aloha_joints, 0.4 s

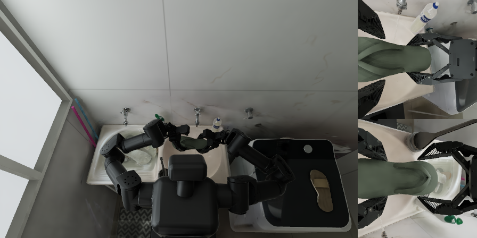R joints -31 -60 35 -137 -28 53 47, 368 -85 220, 13 64 -76, 99 -8 9, 69. L joints -60 39 -58 -131 24 72 -53, 371 -24 245, 2 -57 -82, -99 9 -8, 88. Camera -146 13 1398, 52 2 -86, 2 -100 -1
[-1.047, 0.679, -1.009, -2.293, 0.417, 1.262, -0.917, 0.93, -0.549, -1.046, 0.619, -2.387, -0.490, 0.930, 0.827, 0.73]

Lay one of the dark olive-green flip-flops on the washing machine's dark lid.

[-1.060, 0.690, -0.996, -2.302, 0.425, 1.276, -0.932, 0.93, -0.549, -1.046, 0.619, -2.387, -0.489, 0.933, 0.828, 0.30]
